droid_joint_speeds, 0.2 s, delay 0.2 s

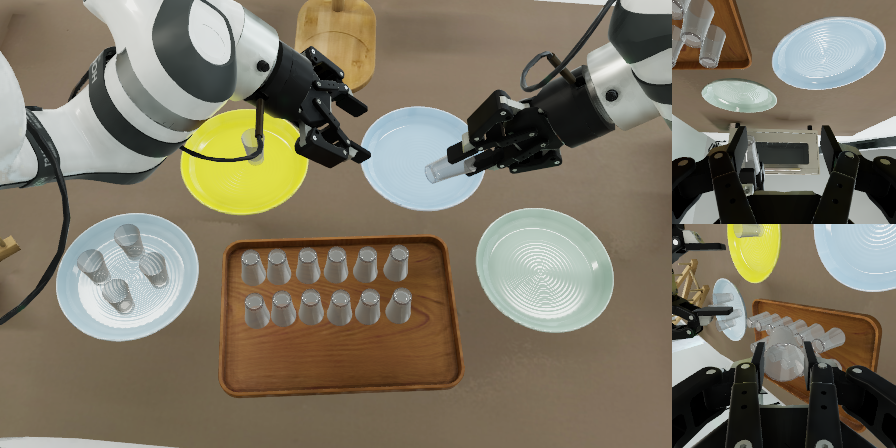R joints 22 -9 -7 -135 54 122 -20, 447 -134 192, -6 72 -69, 3 -69 -73, 33. L joints -38 4 1 -124 -62 141 -82, 488 -12 175, 6 -71 -70, 100 9 -1, 68. Camera -16 3 850, 49 1 -87, 6 -100 2

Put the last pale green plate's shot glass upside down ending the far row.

[0.07, 0.29, 0.03, 0.14, 0.64, -0.14, -0.37, 1.00, 0.10, -0.05, 0.17, -0.18, -0.62, -0.39, 0.68, 0.23]
